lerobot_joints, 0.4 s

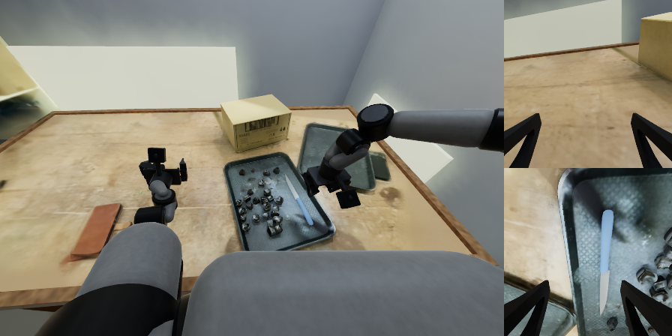R joints -67 59 -74 -111 -46 -54 -56, 381 -157 110, 1 -2 -100, -23 97 -2, 69. L joints 33 19 26 -140 13 23 -7, 502 355 131, 98 15 -12, 13 -98 -15, 89. Torso joints 558. Base. Camera 64 62 550, 69 0 -72, 0 -100 0
{"right_j1.pos": -67.2, "right_j2.pos": 59.2, "right_j3.pos": -74.5, "right_j4.pos": -111.2, "right_j5.pos": -46.2, "right_j6.pos": -53.5, "right_j7.pos": -56.4, "right_grip.pos": 76, "left_j1.pos": 33.2, "left_j2.pos": 18.6, "left_j3.pos": 25.8, "left_j4.pos": -139.7, "left_j5.pos": 12.6, "left_j6.pos": 22.5, "left_j7.pos": -7.4, "left_grip.pos": 99, "t1.pos": 558.4, "forward.pos": 0.0, "left.pos": 0.0, "turn_left.pos": 0.0}

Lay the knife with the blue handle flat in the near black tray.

{"right_j1.pos": -67.2, "right_j2.pos": 59.2, "right_j3.pos": -74.5, "right_j4.pos": -111.2, "right_j5.pos": -45.7, "right_j6.pos": -53.7, "right_j7.pos": -56.4, "right_grip.pos": 78, "left_j1.pos": 33.2, "left_j2.pos": 18.6, "left_j3.pos": 25.8, "left_j4.pos": -139.7, "left_j5.pos": 12.6, "left_j6.pos": 22.5, "left_j7.pos": -7.4, "left_grip.pos": 99, "t1.pos": 558.4, "forward.pos": 0.0, "left.pos": -0.1, "turn_left.pos": 0.0}
